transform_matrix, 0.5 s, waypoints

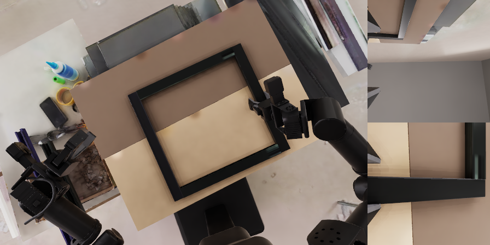R 423 -311 42, 50 3 -86, 7 -100 1, 55. L 487 243 283, 50 -85 -15, 0 -17 99, 73. Camera 396 -24 919, 5 1 -100, -35 -94 -3
right matrix: 0.861 0.072 0.504 0.423 0.066 -0.997 0.030 -0.311 0.505 0.008 -0.863 0.042; gripper: 0.055
left matrix: 0.865 0.000 0.502 0.487 0.494 -0.172 -0.852 0.243 0.087 0.985 -0.149 0.283; gripper: 0.073

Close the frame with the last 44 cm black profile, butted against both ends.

right matrix: 0.861 0.076 0.503 0.423 0.067 -0.997 0.034 -0.316 0.504 0.004 -0.864 0.068; gripper: 0.057
left matrix: 0.864 0.000 0.503 0.487 0.496 -0.172 -0.851 0.243 0.086 0.985 -0.148 0.283; gripper: 0.074
